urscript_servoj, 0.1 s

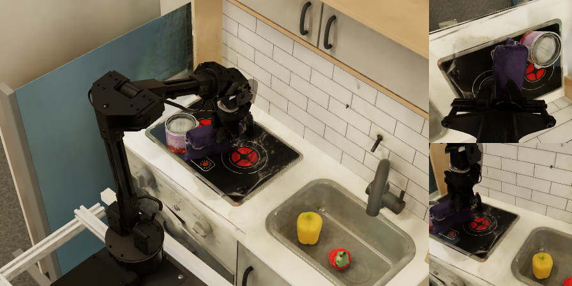R joints 4 -5 30 19 59 12, 263 60 172, 7 25 -97, 30 92 26, 11. Camera -429 -626 1103, 50 51 -70, 71 -70 0
servoj([0.0702, -0.0812, 0.5206, 0.3382, 1.0296, 0.2137])
rq_move(198)

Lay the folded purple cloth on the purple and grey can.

servoj([0.0710, -0.0919, 0.5154, 0.3437, 1.0347, 0.2132])
rq_move(255)
